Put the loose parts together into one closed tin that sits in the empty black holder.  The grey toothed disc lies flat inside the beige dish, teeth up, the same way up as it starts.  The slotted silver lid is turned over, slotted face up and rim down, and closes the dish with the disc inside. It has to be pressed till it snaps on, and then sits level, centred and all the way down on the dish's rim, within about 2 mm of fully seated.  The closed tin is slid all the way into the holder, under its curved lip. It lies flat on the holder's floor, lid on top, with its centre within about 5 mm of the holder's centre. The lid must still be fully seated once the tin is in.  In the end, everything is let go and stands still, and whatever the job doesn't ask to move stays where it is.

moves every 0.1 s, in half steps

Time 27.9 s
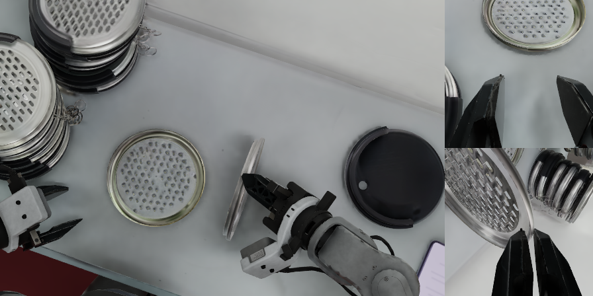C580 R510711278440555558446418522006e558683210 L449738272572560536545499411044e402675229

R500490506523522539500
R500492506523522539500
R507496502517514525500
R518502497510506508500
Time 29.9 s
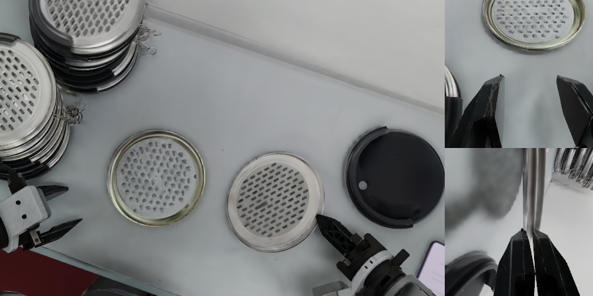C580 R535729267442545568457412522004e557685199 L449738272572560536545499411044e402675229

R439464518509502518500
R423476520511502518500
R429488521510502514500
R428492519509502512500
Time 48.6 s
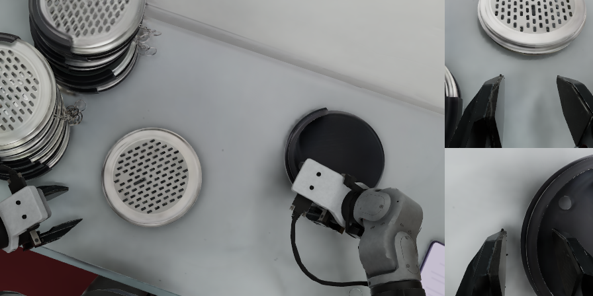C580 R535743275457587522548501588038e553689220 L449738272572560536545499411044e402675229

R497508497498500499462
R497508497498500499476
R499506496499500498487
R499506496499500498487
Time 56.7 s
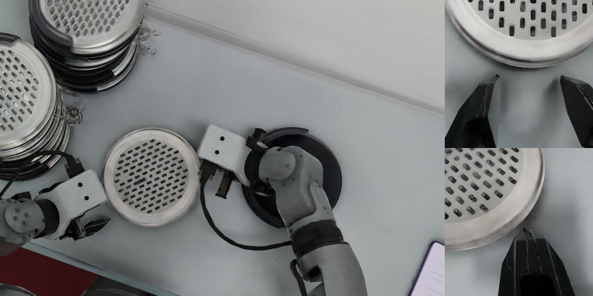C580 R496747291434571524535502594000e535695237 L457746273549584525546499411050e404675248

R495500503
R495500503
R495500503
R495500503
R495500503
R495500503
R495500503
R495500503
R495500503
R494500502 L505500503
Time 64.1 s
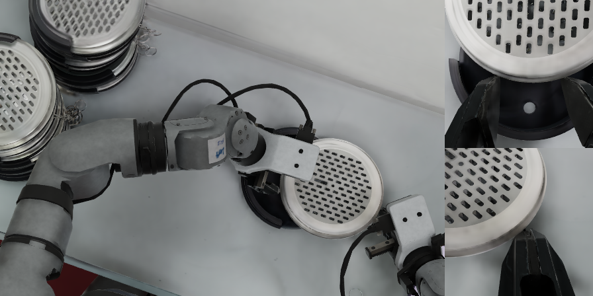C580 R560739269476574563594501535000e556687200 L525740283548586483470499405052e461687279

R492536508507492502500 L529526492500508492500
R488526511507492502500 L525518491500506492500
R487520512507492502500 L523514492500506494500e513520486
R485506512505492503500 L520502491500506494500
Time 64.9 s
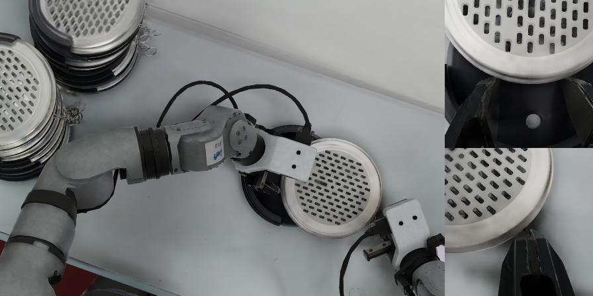C580 R560746269473572564593501538000e554692202 L526746284551584482467500406052e462692277

R512486497 L483492505
R518488499 L486462504
R521488501 L489434505
R521490503503504495500 L469436514
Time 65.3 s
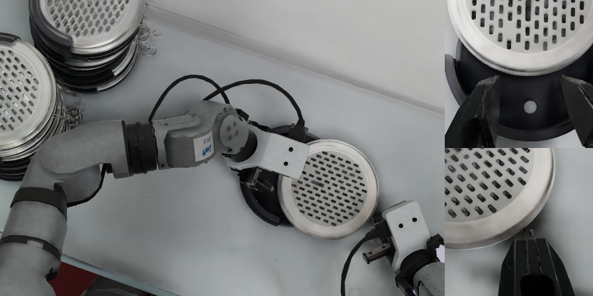C580 R559746268470571563592503540000e554692202 L523740284552584481465500406052e457690279

R521490501501504496500 L457454518
R519492501501504496500 L457472518
R519490503501504496500 L467484509
R516492504 L468494513
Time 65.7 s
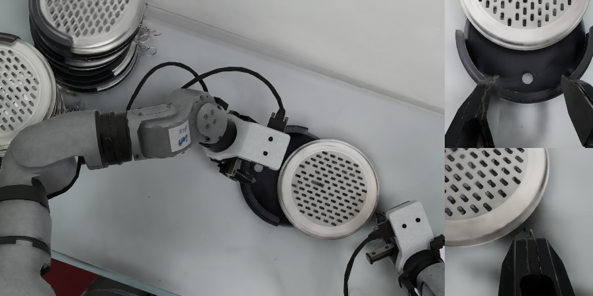C580 R561745268471572564592502539000e554691202 L515736287551584481466500406052e451687281

R511496501 L469498516
R506498500 L476496512
L480496511
L483496513
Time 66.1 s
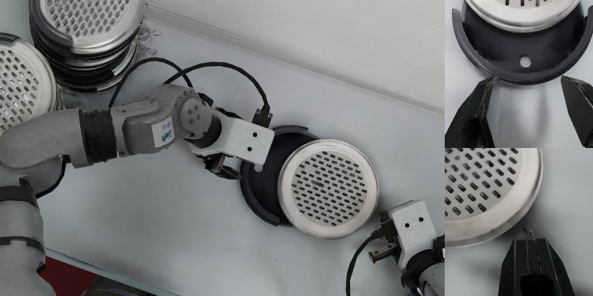C580 R562745269472572564592501538000e554691202 L511737288551583480465499406052e447687281

L485496512
L485496514
L487496512
L487496514
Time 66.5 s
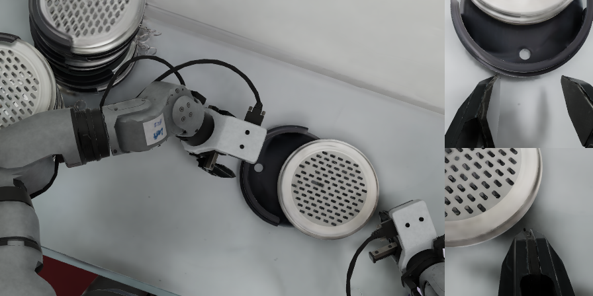C580 R562745269472572564592501538000e554691202 L509737288552583479465498406052e445686281

L490496511
L495494512
L497494511
L497494511
L497494511
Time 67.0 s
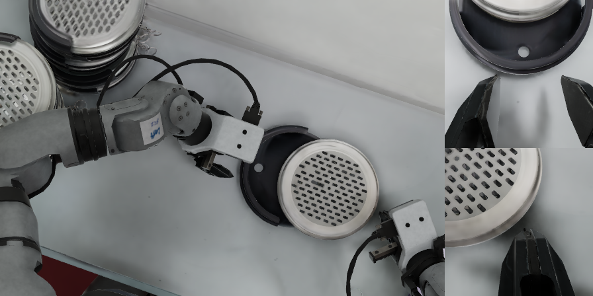C580 R562745269472572564592501538000e554691202 L508737288552583479465498406052e444686281

L497494511
L498496509
L500496506
L499496504
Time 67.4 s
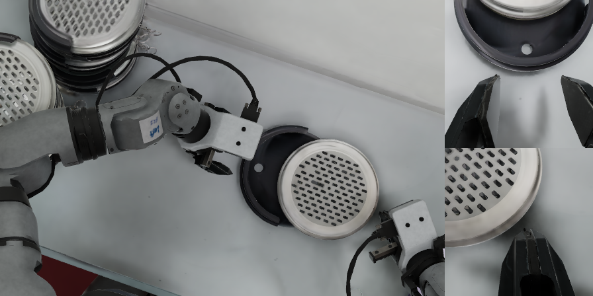C580 R562745269472572564592501538000e554691202 L508737289552583480466499406052e444686281

hold
hold
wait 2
R495500503 L501522504
R489500507 L502544506
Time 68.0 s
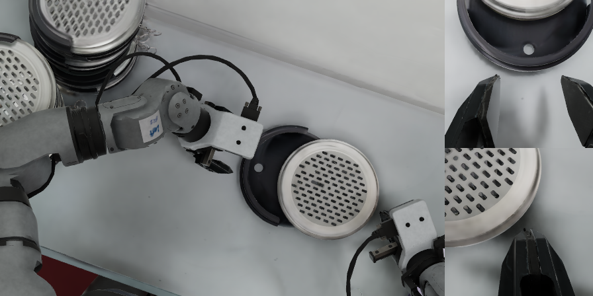C580 R562745269473572564593501538000e554691202 L508738290552583481466499406052e444687281

R484500510 L509550502
R481500513 L514544496
R471502514 L511526495
R460502515 L503518497
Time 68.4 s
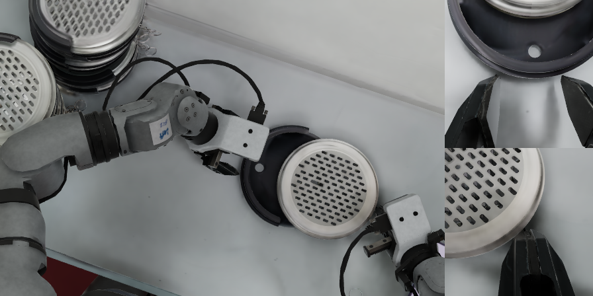C580 R560745271474572564593500537000e554691202 L511743290552583481466499406052e447690280

R452502515 L499512496
R450504513 L498510494
R449504511 L500508494
R451504511 L500508494
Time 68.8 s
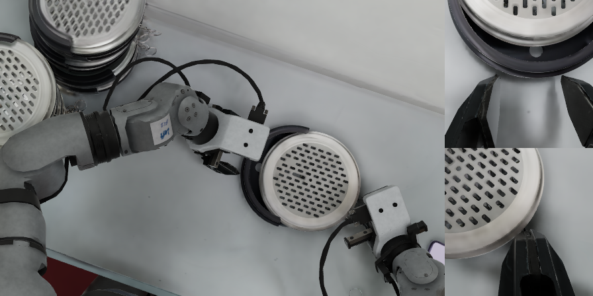C580 R553744274474572565593500538000e554692203 L511743290552583481466499406052e448690280

R453504510 L500508494
R457504509 L498508494
R463504508 L499504496
R469502508 L505500495
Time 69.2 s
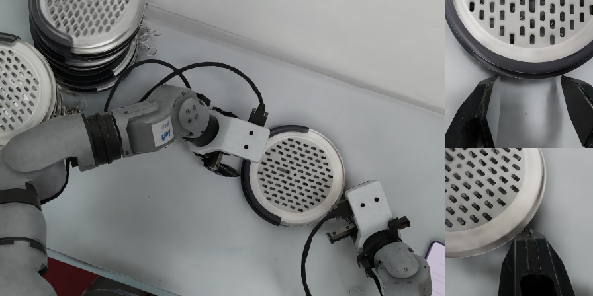C580 R548745275474572564593500537000e553693203 L511744289551583480466499406052e448690279

R473500507 L510498491
R473498507 L512496491
R469496506 L516492490
R465496507503496505500 L519490487
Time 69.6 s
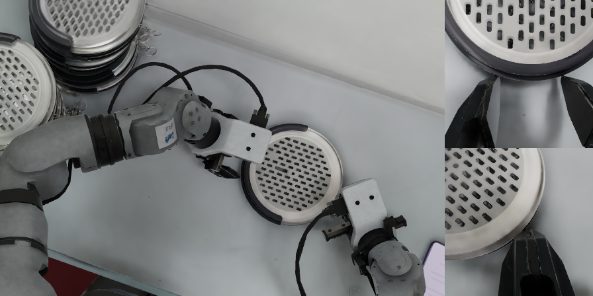C580 R547745276477573564594498535000e553694203 L511745289550585481468498405052e449690279

R461496508503494505500 L520488489
R461494508504492507500 L522488488501504496500
R460496506503492510500 L522488488500504494500
R460496506503490510500 L520488489500506494500
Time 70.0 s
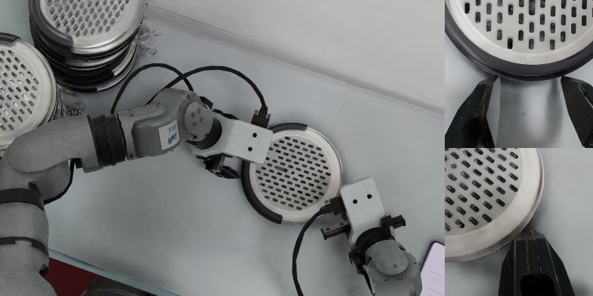C580 R547745276479574564594497534000e553694204 L511745289549586482469498405052e449690279

R460496506503490510500 L520488489500506492500
R460496506503490510500 L520488489500506492500
R460494506503490512500 L520488489500506492500
R462494506503490510500 L520488489500506492500
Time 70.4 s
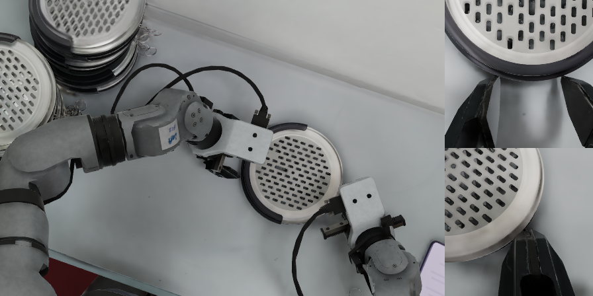C580 R547745276480574564594496534000e553694204 L511745289549586482469498405052e449690279

R464496505503490510500 L520488489500506492500
R464494505503490510500 L520488489500506492500
R464494505503490510500 L520488489500506492500
R464496505503490510500 L520488489500506492500
R464496505503490512500 L520488489500506492500
R464494505505490511500 L520488489500506492500
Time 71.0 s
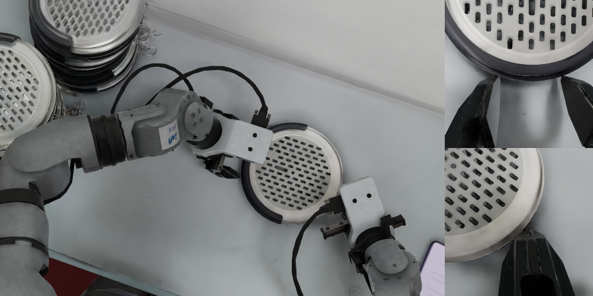C580 R547745276480574564594497534000e553694204 L511745289549586482469498405052e449690279

R464494505504490509500 L520488489500506492500
R464494505504492509500 L520488489500506492500
R464496505503492510500 L520488489500506492500
R484494500503490510500 L503490497500506492500
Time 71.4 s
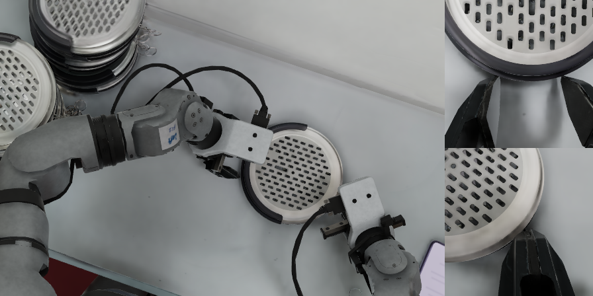C580 R547745276479574564594497534000e553694204 L511745289549586482468498405052e449690280

R503494495503490512500 L486492504500506492500
R515470494504492509520 L481464505500506492500
R533448493505498503520 L478440510
R542422493501502498540 L475418509
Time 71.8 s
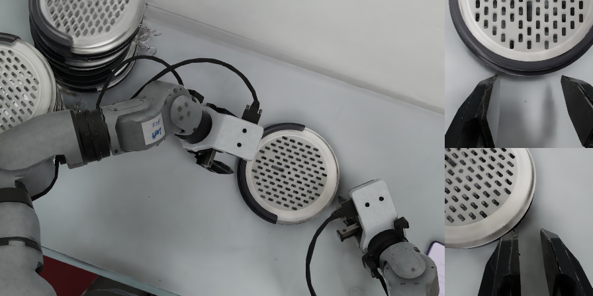C580 R549739275472572564592501539024e554691202 L508739291552584482465501406052e445687280

R535408491500502500532 L475412509
R520434497500502500520 L484440502
R510466499502502499505 L492472500
R505492503 L496494499
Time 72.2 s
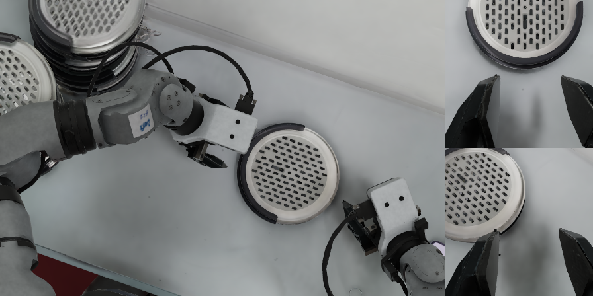C580 R551730274471571564592502539050e557685201 L506730291552583481465500406052e442682281

R509496502 L497494505
R510498499 L497494505
R510498499 L495496505
R510500499 L497496505
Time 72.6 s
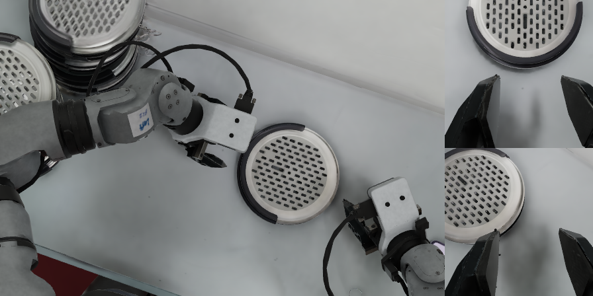C580 R552729274471571565592502539050e557685201 L506729291552583481465500406052e442682281

R508502498 L497498503
R506502498 L499498502
R506502498
hold
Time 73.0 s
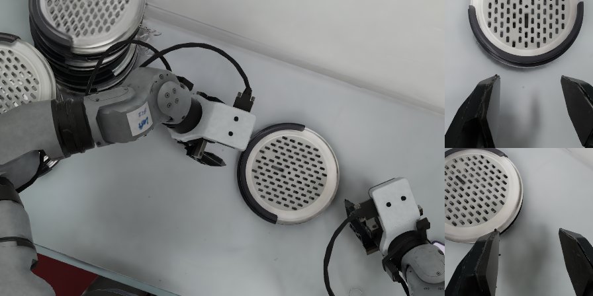C580 R552729274472571565592501538050e557685201 L506729291552583481466500406052e441682281

hold
hold
hold
hold
